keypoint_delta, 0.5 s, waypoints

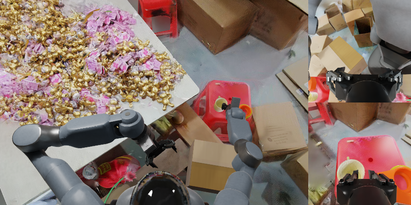R 448 1534 617, 10 82 56, 98 0 -18, 30. L 41 1108 185, 46 84 -29, -78 23 -58, 103. Camera 1595, -1 92 38, 100 2 0

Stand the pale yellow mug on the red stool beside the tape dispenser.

R502471493449501502531501500 L500500500
